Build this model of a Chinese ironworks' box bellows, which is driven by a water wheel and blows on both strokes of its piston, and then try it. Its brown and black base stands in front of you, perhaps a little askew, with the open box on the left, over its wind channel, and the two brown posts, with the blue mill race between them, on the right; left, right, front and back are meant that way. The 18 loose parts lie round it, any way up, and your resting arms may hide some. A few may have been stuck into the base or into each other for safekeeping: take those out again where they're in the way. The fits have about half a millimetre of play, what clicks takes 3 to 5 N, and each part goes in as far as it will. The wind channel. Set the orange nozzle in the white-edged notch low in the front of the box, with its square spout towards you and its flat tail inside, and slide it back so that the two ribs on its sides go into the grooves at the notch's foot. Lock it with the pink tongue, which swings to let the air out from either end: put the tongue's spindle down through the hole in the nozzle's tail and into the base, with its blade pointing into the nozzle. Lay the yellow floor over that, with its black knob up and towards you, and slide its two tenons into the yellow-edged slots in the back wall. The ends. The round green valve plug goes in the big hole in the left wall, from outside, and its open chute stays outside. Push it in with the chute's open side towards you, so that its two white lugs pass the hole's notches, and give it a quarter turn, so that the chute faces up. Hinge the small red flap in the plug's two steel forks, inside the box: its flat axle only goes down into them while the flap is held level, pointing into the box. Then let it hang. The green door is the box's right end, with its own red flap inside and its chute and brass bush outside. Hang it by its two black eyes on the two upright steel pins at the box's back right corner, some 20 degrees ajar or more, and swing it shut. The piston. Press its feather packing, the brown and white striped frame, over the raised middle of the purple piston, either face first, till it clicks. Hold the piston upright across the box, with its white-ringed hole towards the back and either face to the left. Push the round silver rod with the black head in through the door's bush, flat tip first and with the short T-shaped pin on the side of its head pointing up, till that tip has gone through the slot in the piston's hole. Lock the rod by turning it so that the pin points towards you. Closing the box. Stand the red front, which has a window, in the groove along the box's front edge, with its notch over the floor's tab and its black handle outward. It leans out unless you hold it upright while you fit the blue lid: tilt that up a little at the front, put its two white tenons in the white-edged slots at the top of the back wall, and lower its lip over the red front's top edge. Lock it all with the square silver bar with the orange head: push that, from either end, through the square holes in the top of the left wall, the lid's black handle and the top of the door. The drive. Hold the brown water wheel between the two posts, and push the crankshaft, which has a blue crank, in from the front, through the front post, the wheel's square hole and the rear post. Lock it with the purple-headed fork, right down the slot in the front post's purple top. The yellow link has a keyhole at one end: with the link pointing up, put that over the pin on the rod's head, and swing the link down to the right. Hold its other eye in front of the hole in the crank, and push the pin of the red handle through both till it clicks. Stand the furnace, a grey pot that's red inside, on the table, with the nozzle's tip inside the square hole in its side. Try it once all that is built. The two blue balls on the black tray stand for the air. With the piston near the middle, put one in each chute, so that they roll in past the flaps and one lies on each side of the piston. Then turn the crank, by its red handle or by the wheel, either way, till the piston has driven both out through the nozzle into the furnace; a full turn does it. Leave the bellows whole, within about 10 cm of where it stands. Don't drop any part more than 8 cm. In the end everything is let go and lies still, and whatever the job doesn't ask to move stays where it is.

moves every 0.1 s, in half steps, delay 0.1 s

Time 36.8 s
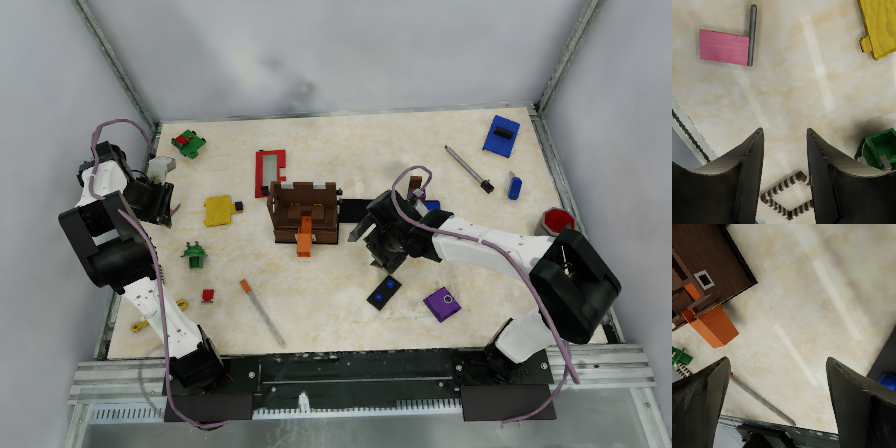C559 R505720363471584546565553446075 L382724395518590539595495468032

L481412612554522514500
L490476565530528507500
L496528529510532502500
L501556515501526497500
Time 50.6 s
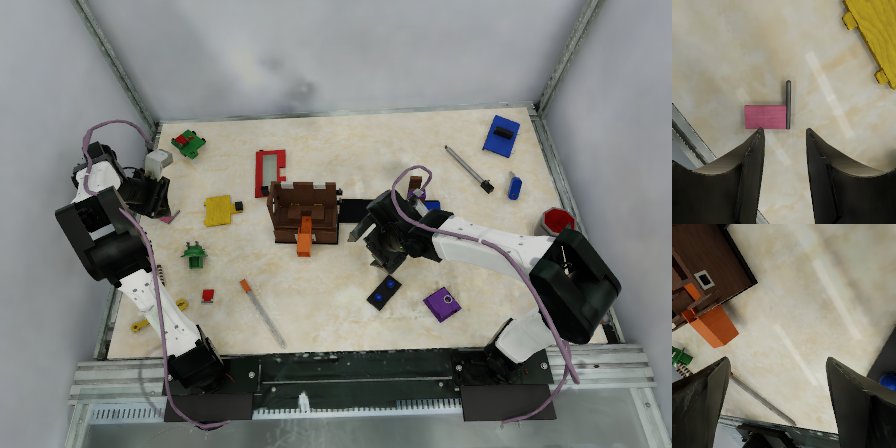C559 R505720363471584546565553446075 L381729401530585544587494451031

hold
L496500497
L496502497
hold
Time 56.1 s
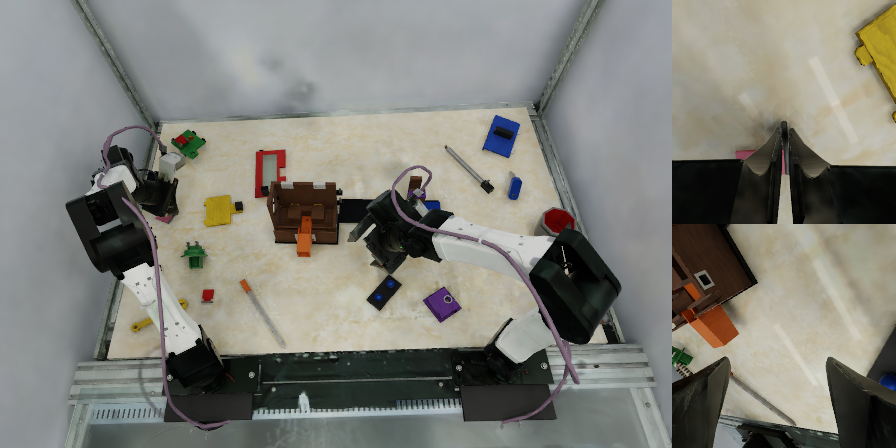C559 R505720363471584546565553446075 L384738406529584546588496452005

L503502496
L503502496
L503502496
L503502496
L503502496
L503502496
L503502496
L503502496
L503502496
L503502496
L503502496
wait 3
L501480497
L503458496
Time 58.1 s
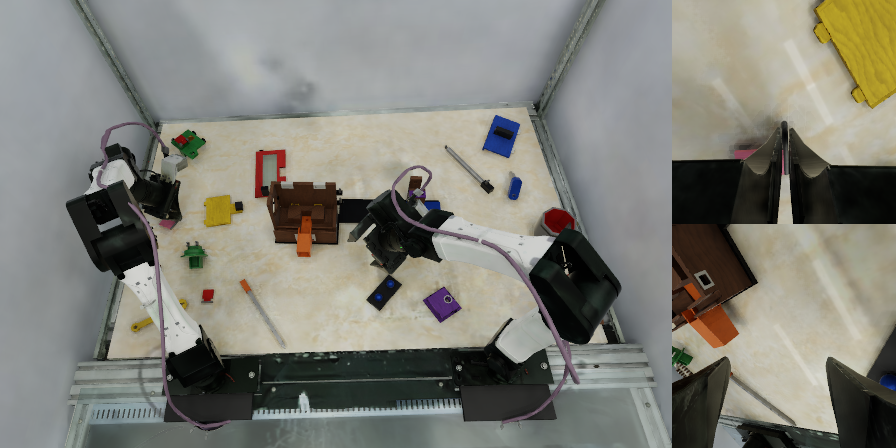C559 R505720363471584546565553446075 L388732401535587534587483454005

R499500480500500500460 L558320532503462474497
R498500459500500500460 L595322521493450463497
R499500438500502500460 L620334513485442456497
R503500429502504499484 L631344507482436453497
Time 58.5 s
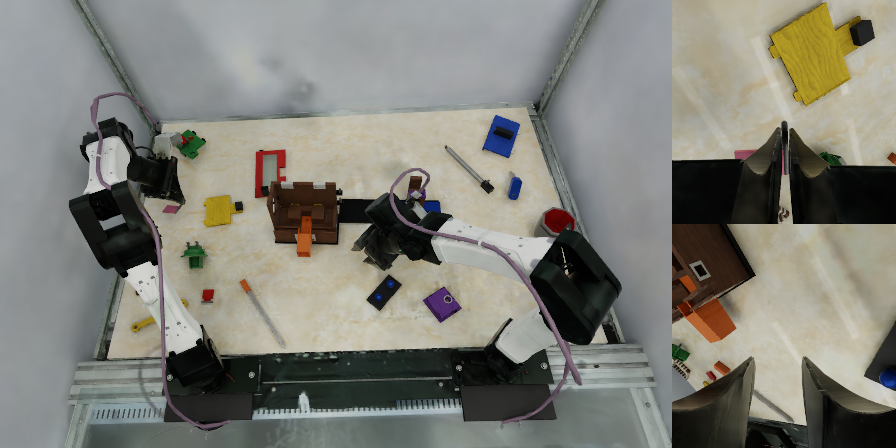C559 R503720358469584545567553447032 L401717401543586528590463476005

R502492428503506496489 L631352505478432455497
R502492426503508492500 L629356508476430456497
R485466443510508484500 L627360514475430459497
R473442464519508475500 L628366515474430460497
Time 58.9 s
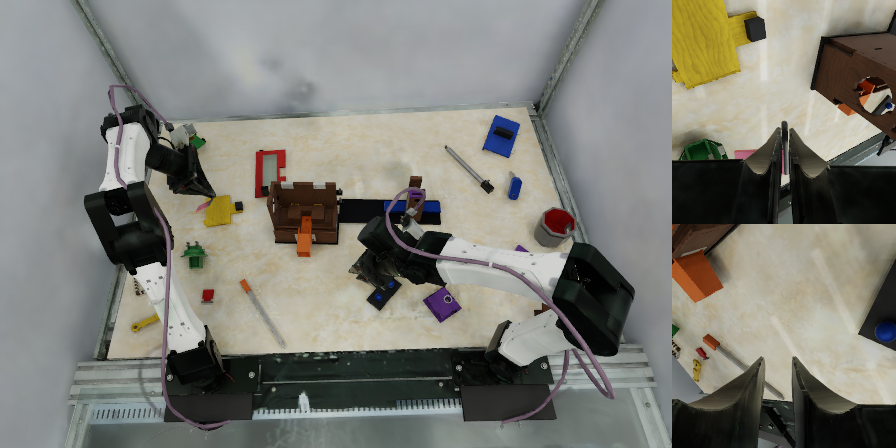C559 R500718345468584545569553450021 L423706397554582518581443517005

R455400500531508467500 L627374514471432463497
R445378525541508462500 L626378512469432464497
R458382532546508453500 L625386506465434466497
R476392529547506446500 L623396500461434466497
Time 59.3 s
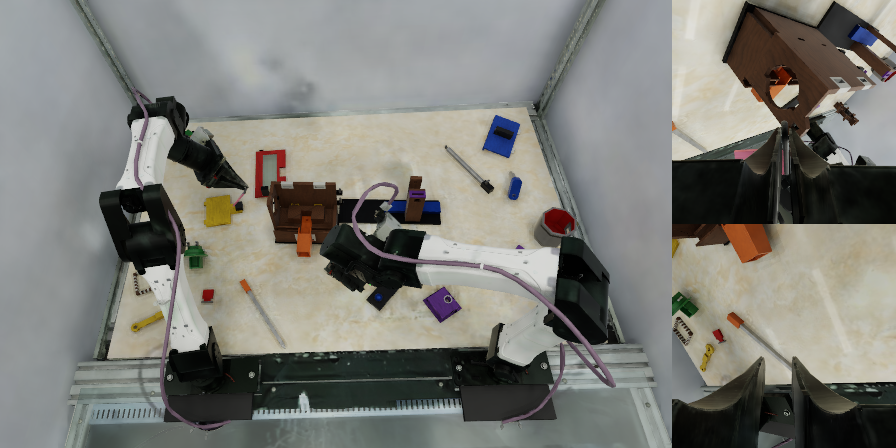C559 R484698344473577558574555461021 L444698395562578511561444556005

R491396527550504442500 L621408492456436468497
R497396526553502441500 L622418489455436471497
R507402528555500440500 L618428473459442475497
R510406531556498437500 L614436460464446477497
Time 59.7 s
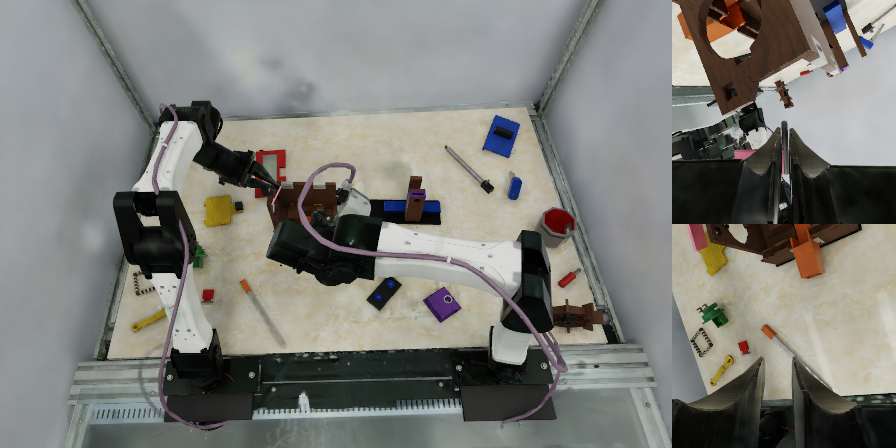C559 R474679346484566573583550473021 L464695386567574497537470588005

R523434551553498441500 L575430461489458483497
R526458572548498443500 L540422474511470486497
R535494581535500454500 L513420500528480489497
R526508585524500468500 L502430517535486490497
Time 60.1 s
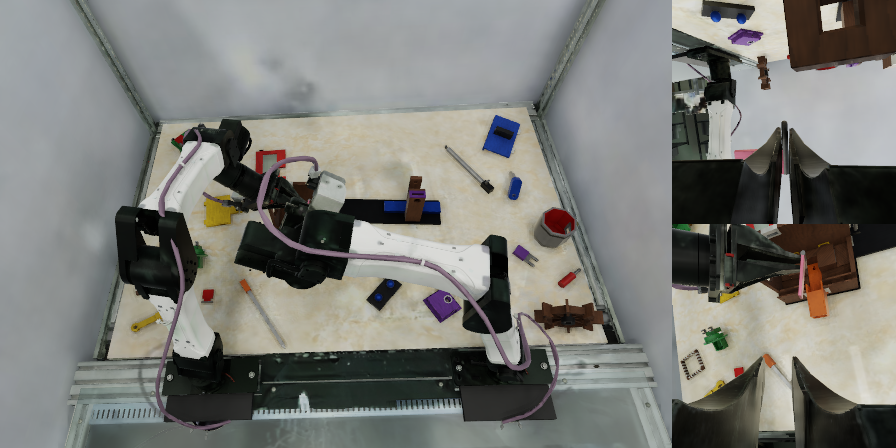C559 R473672352493553584592536485021 L474692374569572493522488597005

R520508568517502480500 L502442526535492490497
R515502544514502487500 L501450529534494492497
R510482520513502494500 L500450531536496491497
R510480511512502497500 L500448531538498490497
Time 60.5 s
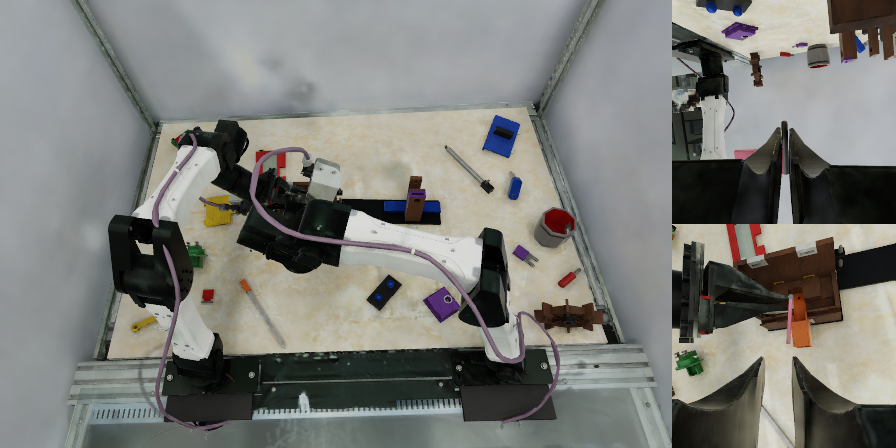C559 R474675360497551586594530486021 L474691374569572494519489598005

R512482510510502497500 L500448531539498492497
R512484510510504497500 L499448530539498492497
R512486507508504498500 L500452527536498491497
R513488505505504497500 L501460524530498494497
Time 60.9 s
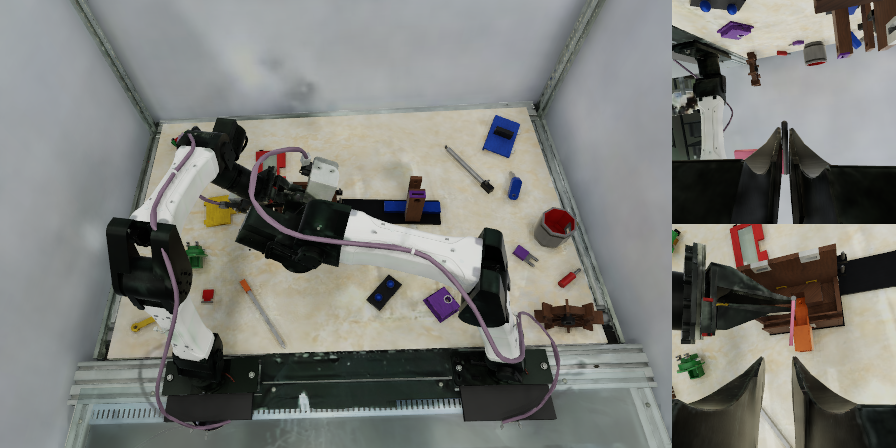C559 R474674361498548588595529486021 L474688374570571500519482597005

R510492502 L502478521520500495497
R509494500 L501496520513500498497
R506496499 L499504516
R505498497 L499504512
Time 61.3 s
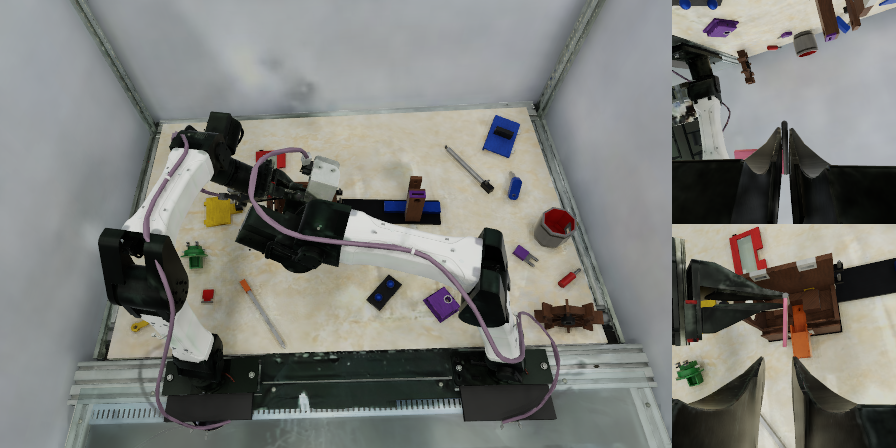C559 R475674361499547588595529486021 L475684376572569506518473594005

R505498497 L496506506
R504496498 L497506504
R502496499 L497506504
L498506501
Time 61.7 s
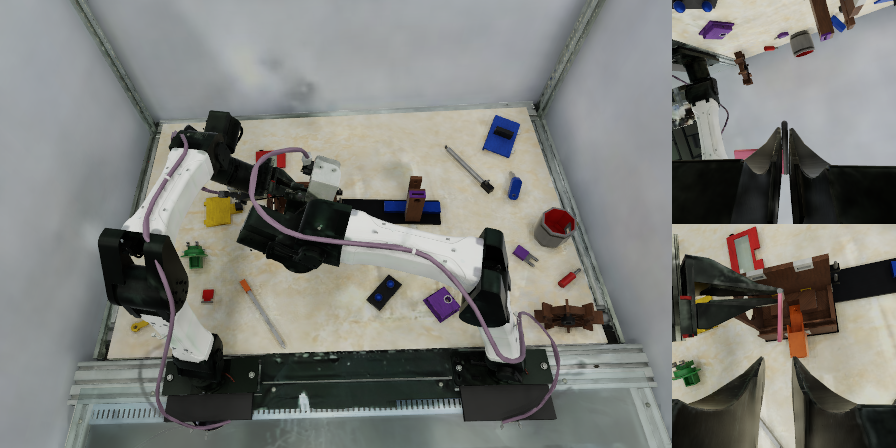C559 R476673361500547588595528486021 L475684377572569507518472594005

L500506500
L500504500
hold
hold
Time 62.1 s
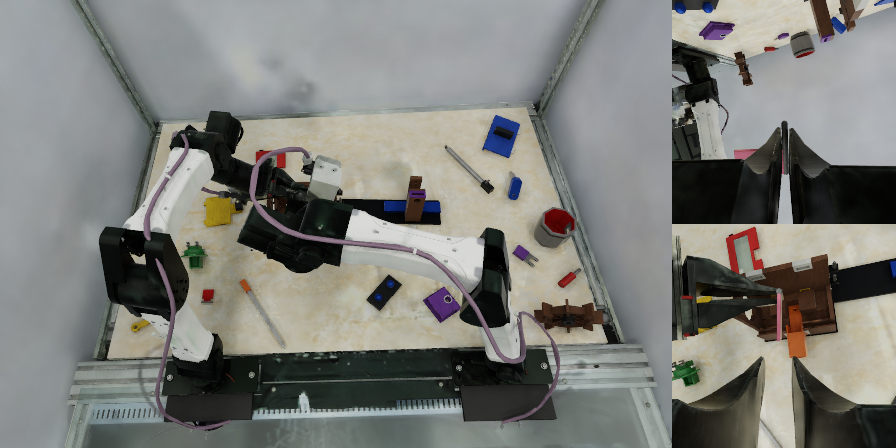C559 R476673361500547588595528486021 L475685377572569507518472594005

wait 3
R498504510
R498510519497498504500
R497514526
R497520530495498503500
R494520523494496501500
R489526519496494500500
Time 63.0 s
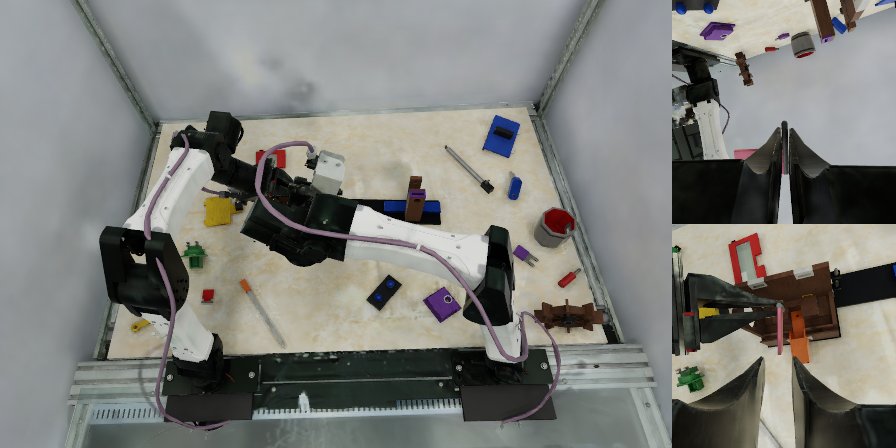C559 R477673365500547588594531484021 L475685377572569506518472594005

R489530514495494498500
R490530516495494498500
R491522513496496500500
R491524513495496498500
